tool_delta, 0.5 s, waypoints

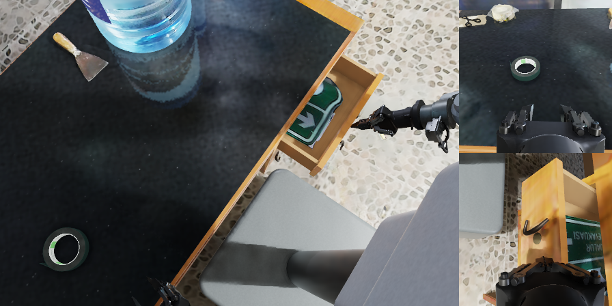R 358 961 355, -68 72 13, -62 -65 44, 0. L -164 706 -69, -59 70 42, 58 0 82, 45. Camera 1247, 0 96 27, 100 0 0

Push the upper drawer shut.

R479591572483496495500 L500500500500500500501
